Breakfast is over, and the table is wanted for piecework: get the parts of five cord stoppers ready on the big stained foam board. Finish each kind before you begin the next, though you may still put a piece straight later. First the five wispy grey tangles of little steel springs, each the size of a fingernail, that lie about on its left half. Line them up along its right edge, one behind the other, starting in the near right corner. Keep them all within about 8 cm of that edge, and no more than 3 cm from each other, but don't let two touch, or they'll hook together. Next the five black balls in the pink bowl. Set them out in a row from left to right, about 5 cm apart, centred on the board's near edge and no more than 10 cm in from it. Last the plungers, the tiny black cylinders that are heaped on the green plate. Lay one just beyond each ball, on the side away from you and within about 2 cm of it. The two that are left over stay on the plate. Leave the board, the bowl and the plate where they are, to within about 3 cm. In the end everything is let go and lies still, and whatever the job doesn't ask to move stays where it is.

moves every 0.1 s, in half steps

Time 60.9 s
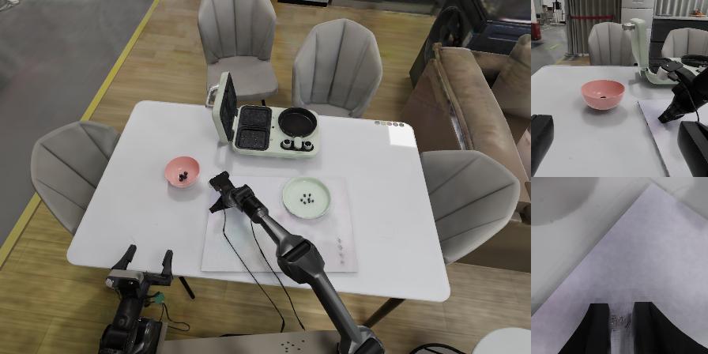C556 R467754398466582545579499562012 L426708331512507599599502487084

R497504494
R498504496
R498504496
R498504496
R498504496
R498504496
R498504496
R498504496
R500490496
R500476496
R503444494
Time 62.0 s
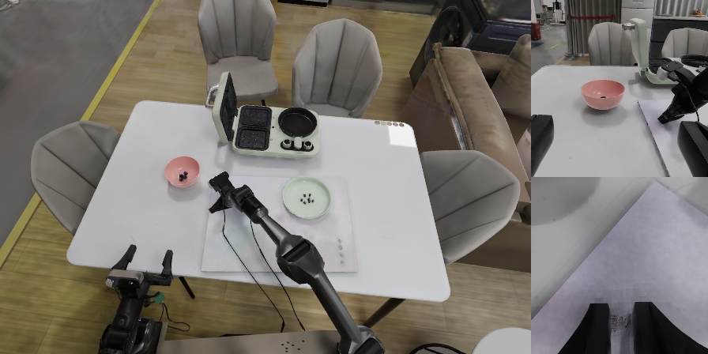C556 R466754396466583543579500562013 L426708331512507599599502487084

R510414495
R532400501
R553390509508504503500
R593406508510512503500
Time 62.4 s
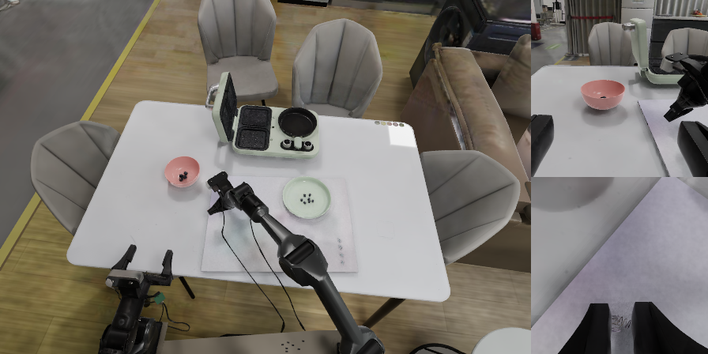C556 R469746390467587538578502562013 L426708331512507599599502487084

R625432509510518501500
R659454504508528501500
R677464500504536500500
R684468495502544500500
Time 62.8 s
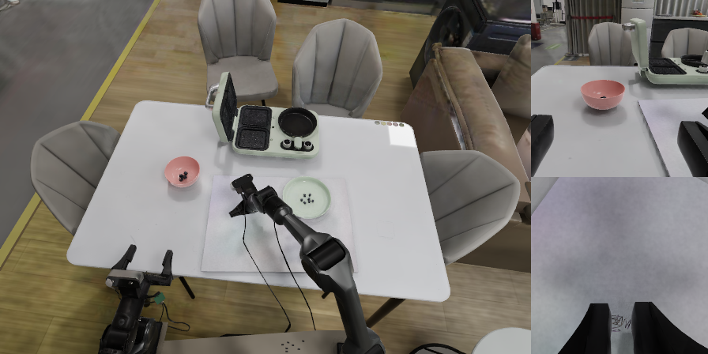C556 R491742384474589538587504550013 L426708331512507599599502487084

R686470493502546498500
R688476489500546496500
R690482487497548494500
R691486483495546492500
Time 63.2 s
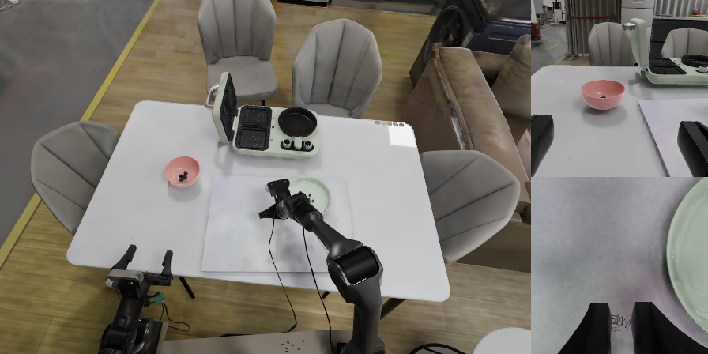C556 R516740378484591538596504529013 L426708331512507599599502487084

R691490481495546492500
R689494479495540492500
R688498475495538490500
R670502474495530490500
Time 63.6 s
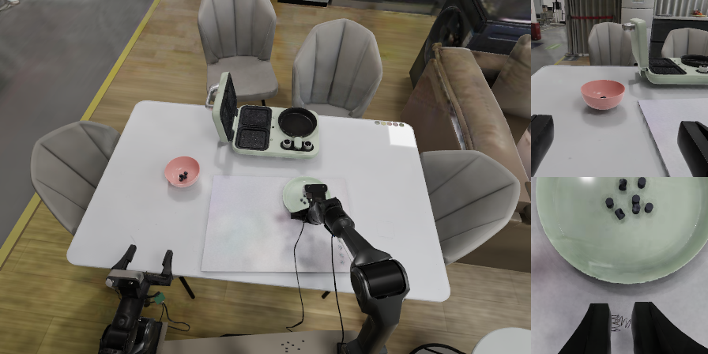C556 R547738371497593536600503502012 L426708331512507599599502487084

R654504476495522492500
R627512482495512492500
R609520486497504494500
R582534493
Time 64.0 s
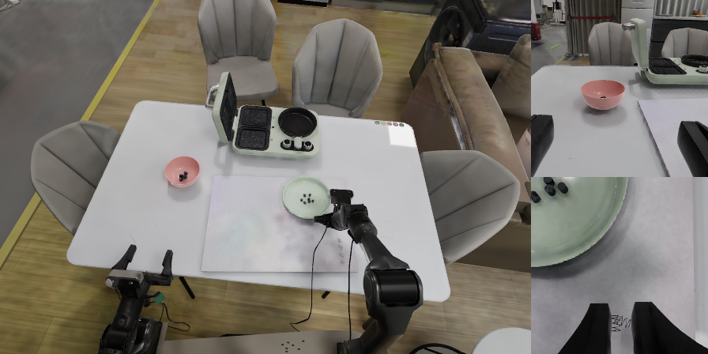C556 R564739366501594534600502494012 L426708331512507599599502487084

R564546498
R543560506
R533572509
R527570508
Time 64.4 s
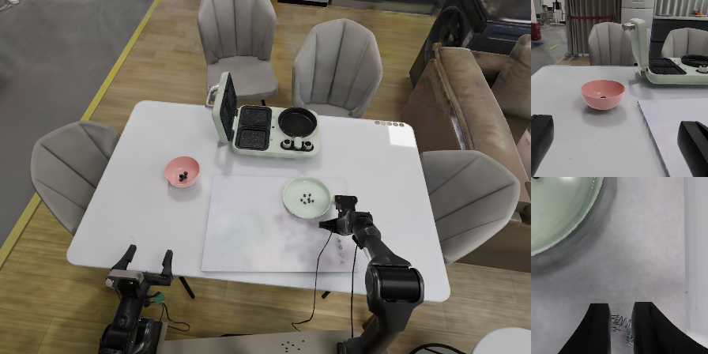C556 R567746366500594535600502495012 L426708331512507599599502487084

R525560506
R524546504
R524538502
R524528502
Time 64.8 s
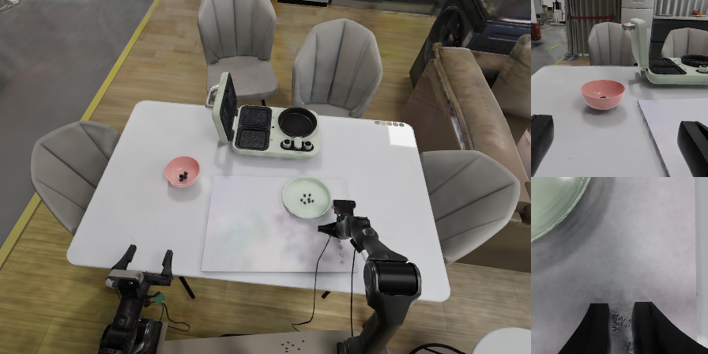C556 R568751365500594535600502495012 L426708331512507599599502487084

R522522504
R523518506
R523518506
R523518506
R525518506
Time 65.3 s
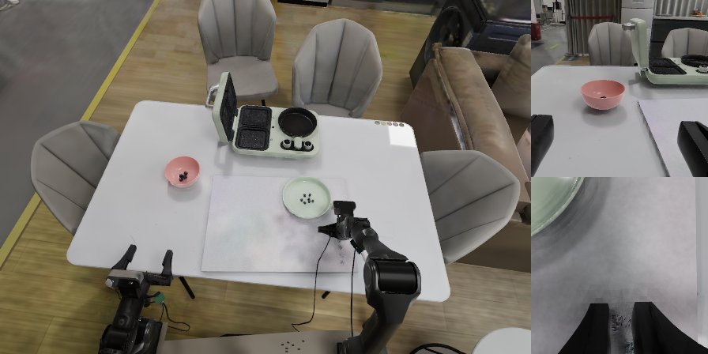C556 R568752365501594535600501495012 L426708331512507599599502487084

R521512506
R513504507
R509504505
R506504501
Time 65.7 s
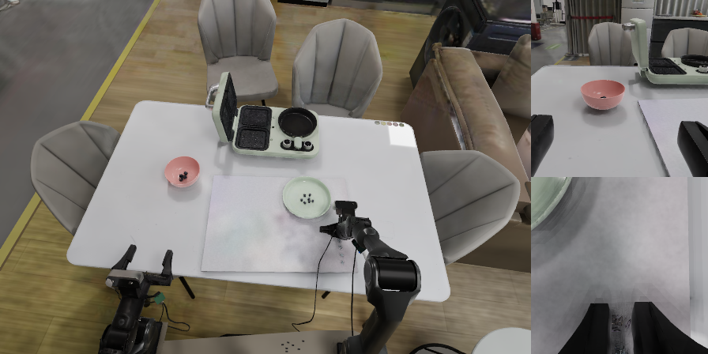C556 R570754366501594535600501494012 L426708331512507599599502487084

R504504500
R504502500500500498514
R504504500500500498510
R502502500500500500505
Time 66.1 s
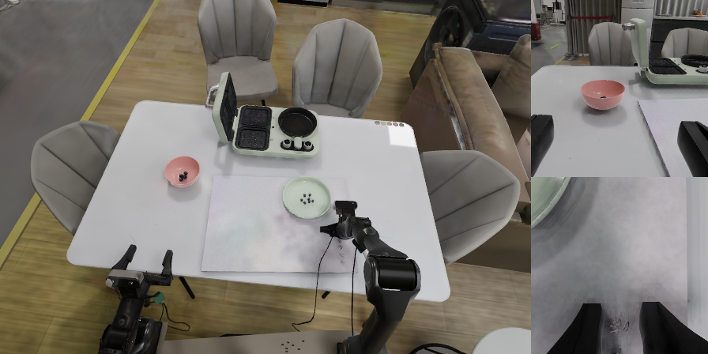C556 R570754366502594535600500495023 L426708331512507599599502487084

hold
hold
hold
hold
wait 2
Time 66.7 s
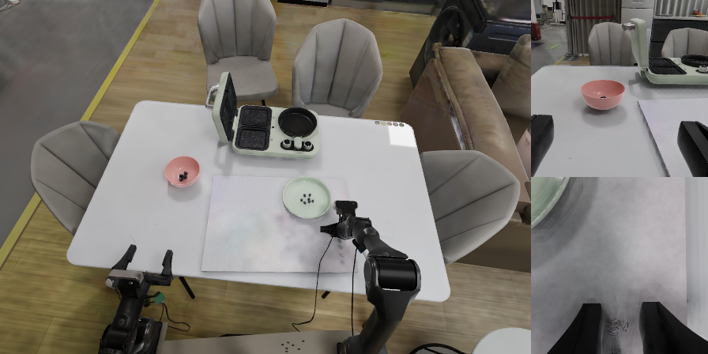C556 R570754366502594535600500495023 L426708331512507599599502487084

hold
R498490498 L500488504496500500471
R498478498 L499474506492498501471
R503446490500504500500 L498442520482496502484
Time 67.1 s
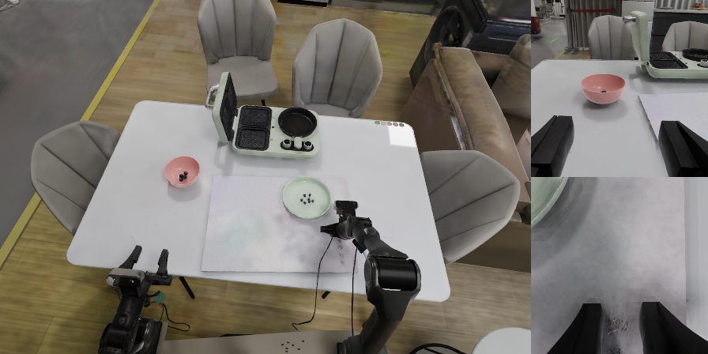C556 R571753366502594535600500494023 L426709331512512599599502488056

R509414483504506500500 L497402532478494502500
R526388457512510497500 L499372560472494505500
R542378436518514496500 L501364582466492503500
R551392417516518497500 L502378610462492503500
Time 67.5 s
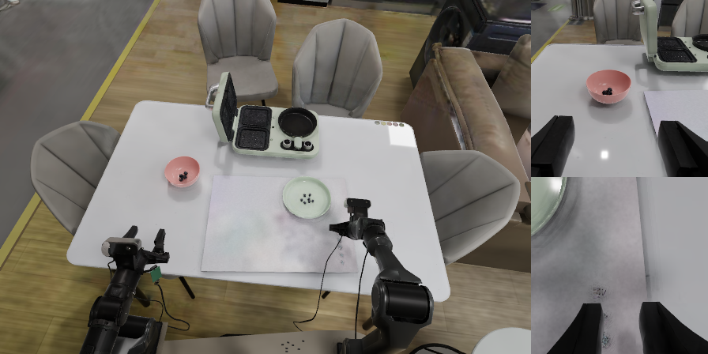C556 R576737359505591541599500487023 L426693341508531595600502491056

R552408411514516497500 L501392626462492503500
R541430424510512499500 L503420642462494503500
R532444437508508499500 L505438648462496503500
R518462456 L506462650464496501500
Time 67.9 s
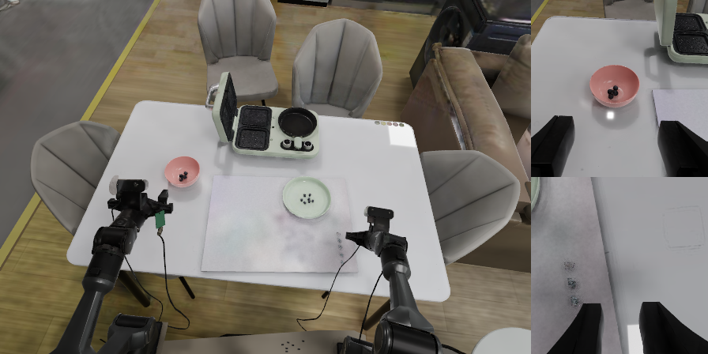C556 R585725348511588546598499479023 L426685366503555583600502495056

R509474471 L504480650464496501500
R501488484 L503496644470498501500
R495494492 L503508638470498501500
R492498497 L501524626472500501500
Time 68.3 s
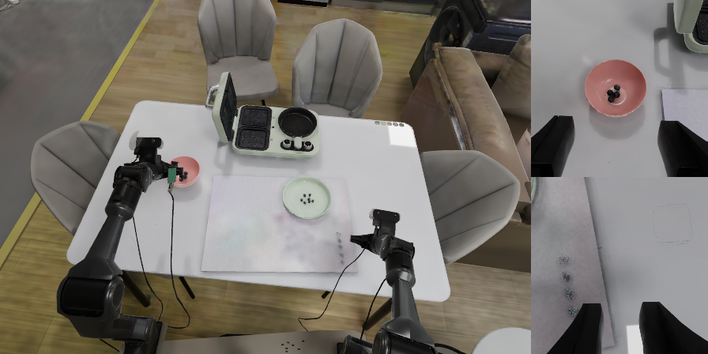C556 R586723345511588547598499479023 L427691389502572570600502496056

R492500499 L501532618474500500500
R492500501 L499542604476500500500
R492500501 L501546594476500500500
R492500501 L501548576478500498500
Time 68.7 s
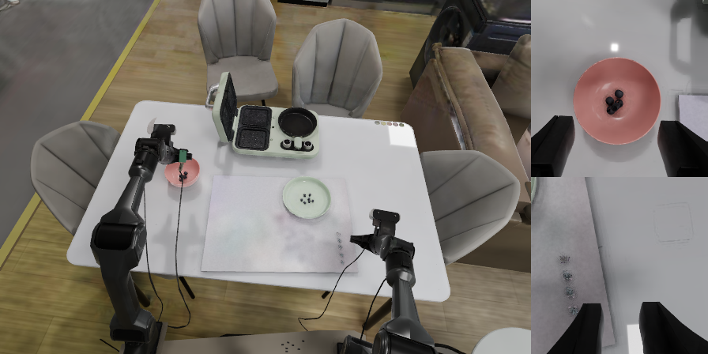C556 R586723345511588547598499479023 L427713413500586551600502496056

R494498501 L500546564480502498500
R494498501 L502532546484502497500
L503520534488502499500
L504500522492502499500
